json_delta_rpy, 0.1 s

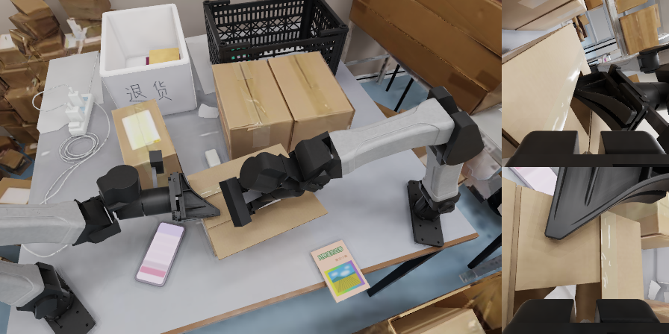R 120 -6 152, 44 53 -73, 80 13 58, 0. L 56 88 183, 0 -99 -17, -35 -16 92, 0. Camera -248 83 766, 56 -14 -81, -25 -97 0

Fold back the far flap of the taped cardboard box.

{"right": {"position": {"x": 2.7, "y": 1.0, "z": 8.2}}}
